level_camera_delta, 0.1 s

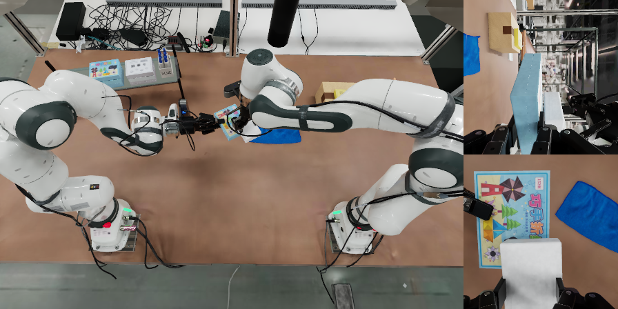R 79 849 491, -1 100 -3, 87 3 49, 59. L -23 894 536, 100 0 8, 0 -100 0, 27. Camera 1159, 2 91 40, 100 -2 0

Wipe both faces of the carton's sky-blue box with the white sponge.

R492505509503503498461 L500500500500500500474
